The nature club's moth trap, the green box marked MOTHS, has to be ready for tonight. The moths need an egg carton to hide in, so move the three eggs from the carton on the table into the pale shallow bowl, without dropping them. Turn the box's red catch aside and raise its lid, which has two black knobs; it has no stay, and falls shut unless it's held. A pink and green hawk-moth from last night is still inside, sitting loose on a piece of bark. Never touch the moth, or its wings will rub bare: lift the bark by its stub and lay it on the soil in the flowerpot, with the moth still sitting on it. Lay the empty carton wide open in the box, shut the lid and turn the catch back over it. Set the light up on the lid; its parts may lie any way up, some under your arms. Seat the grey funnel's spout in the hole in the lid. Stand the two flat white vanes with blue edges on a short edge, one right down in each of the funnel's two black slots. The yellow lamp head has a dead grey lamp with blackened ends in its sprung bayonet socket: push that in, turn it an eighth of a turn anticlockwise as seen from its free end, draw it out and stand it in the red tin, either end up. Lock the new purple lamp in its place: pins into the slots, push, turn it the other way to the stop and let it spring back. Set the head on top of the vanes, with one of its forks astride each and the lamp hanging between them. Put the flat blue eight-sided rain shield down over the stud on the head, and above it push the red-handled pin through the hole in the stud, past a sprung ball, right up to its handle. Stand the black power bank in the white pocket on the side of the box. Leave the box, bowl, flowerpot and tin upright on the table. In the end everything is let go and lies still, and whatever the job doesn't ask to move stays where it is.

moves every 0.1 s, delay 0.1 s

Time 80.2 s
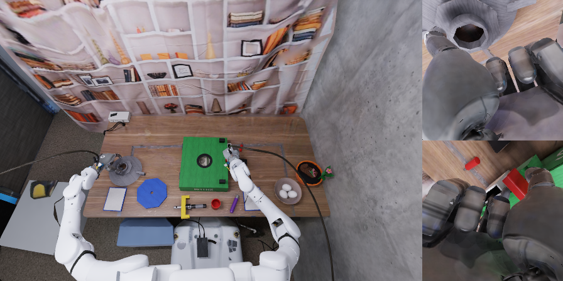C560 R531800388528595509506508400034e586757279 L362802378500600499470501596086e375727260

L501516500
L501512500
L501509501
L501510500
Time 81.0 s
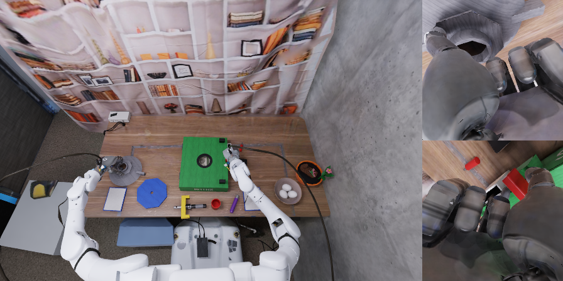C560 R531800388528595509506508400034e586757279 L362808379500600500471500596063e377730262

L500502498499500500460
L500502499499500500460
L500502499500500500460
L500502499500500500460
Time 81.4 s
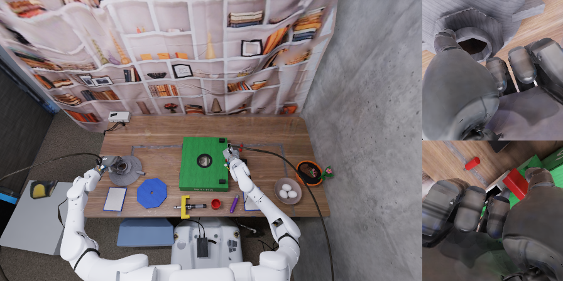C560 R531800388528595509506508400034e586757279 L362808379500600500470500596063e376730262

L500497499
L500492499
L500478500
L500464502e494492491
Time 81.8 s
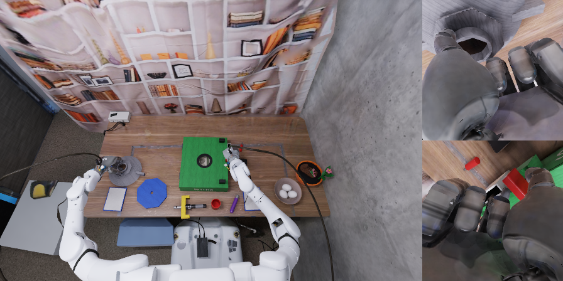C560 R531800388528595509506508400034e586757279 L362806377500600498470502596063e376729261

L500473504e497497494
L501488504
hold
hold
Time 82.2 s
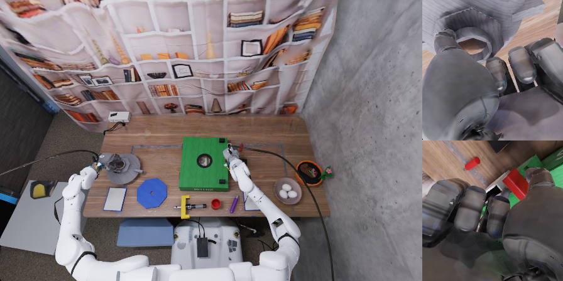C560 R531800388528595509506508400034e586757279 L362800378500600499471501596063e375727259

L500498501
L500498501
L500498501
L500498502
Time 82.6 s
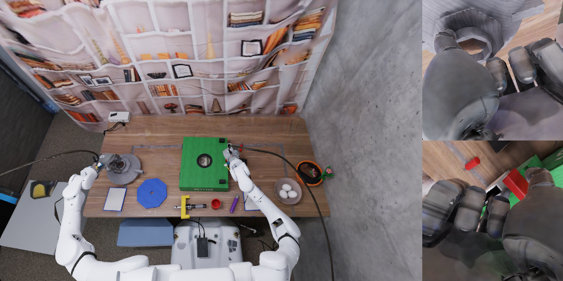C560 R531800388528595509506508400034e586757280 L362799378500600499471501596063e375727259

L500498502
L500498501
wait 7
R500490500 L508489498501501493490
R500481500 L516478495502502486490
R497470500503497506500 L526473491504503482490
R495467497505494511500 L535474488505504480490
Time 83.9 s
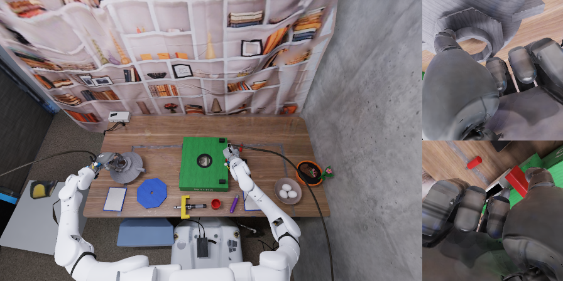C560 R530794387525596510508508401034e588756279 L370791377518598504473501596063e375728257

R495467493507491516500 L543482486505505480490
R491469490507488520500 L546487485505504480490e504518483
R491471488508489521500 L549491485506503481490e506522480
R490472486508490521500 L550491486507503481490
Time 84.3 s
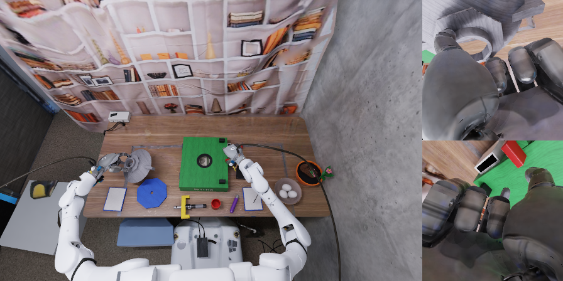C560 R525781384494598520519521404034e596755271 L388784373546588511478499598063e375732251

R485475482507490521500 L551490487507503482490
R483476482507490521500 L552492487506503482490
R479478481506490522500 L553492487506503482490
R476481481506491522500 L553492488507502482490
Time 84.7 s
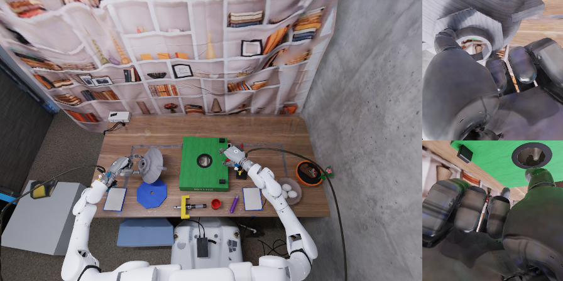C560 R516769376460588525525537411034e599757261 L409779370567572518480494598063e379741245

R471483481506491522500 L553491488507502482490
R468484480505490523500 L553490488507502482490
R465487481504490523500 L553489489507502482490
R461490482503490523500 L554489490507502481490
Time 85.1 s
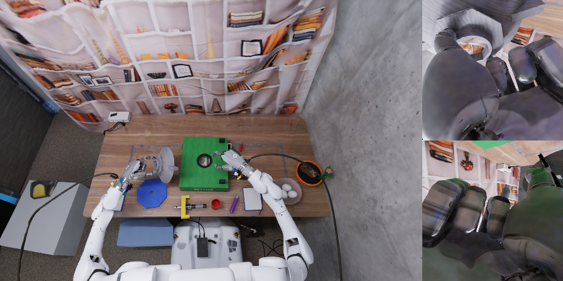C560 R503760368430567524522552418034e594762259 L429774367583550525479488597063e387751241

R457492485503489523500 L554487491507501481490
R455493488503489523500 L554485492507501481490
R460497493502490520500 L546484493507501484490
R465500495501492516500 L539486494506501486490
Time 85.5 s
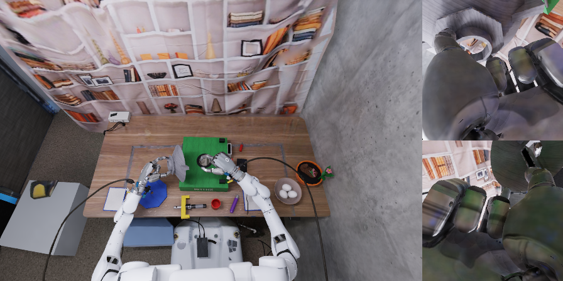C560 R486756362409539514515562423034e583767263 L449768364593525528476483595063e397761241

R481501499500496508500 L521492497503500492490
R493502500 L509499498
hold
L502500499
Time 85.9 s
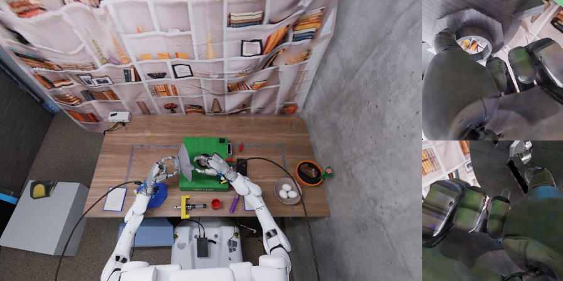C560 R481757362406533511513562423034e576768268 L454766364594518529474482595063e402765241

L502500499
L502500499
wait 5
R491501502501500499500
R480502503502499499500
R479502503
R484503502
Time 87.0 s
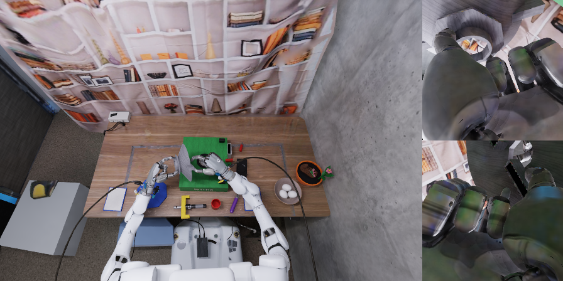C560 R476757362406533510515564424034e574768270 L455766364594518529474482595063e402765241

R487504502
R487505502
R492503501
R497501501
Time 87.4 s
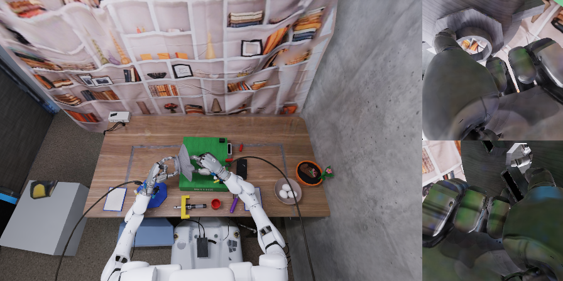C560 R471759362406533510515564424034e571768271 L455766364594518529474482595063e403765241

R500500501500500500465
R499500500500500500465
R499500500500500500490
R499500500500500500490
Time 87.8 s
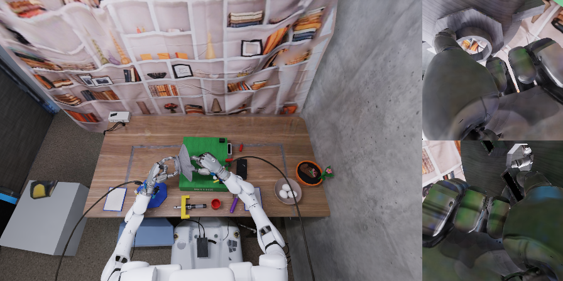C560 R471759363406533510514564424013e571768271 L455766364594518529474482595063e403765241

R499500500500500500490
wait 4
L500500500500500500529
L500500500500500500529
L500500500500500500522
hold
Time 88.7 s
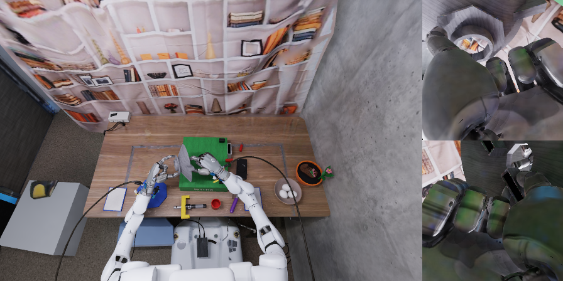C560 R471759363406534510515564424013e571768272 L455766364594517529474482595085e402765241

hold
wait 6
R502502501505499494490 L491499498
R503504502509498488490 L482497495
R507504504514497482490 L468500493496498504500
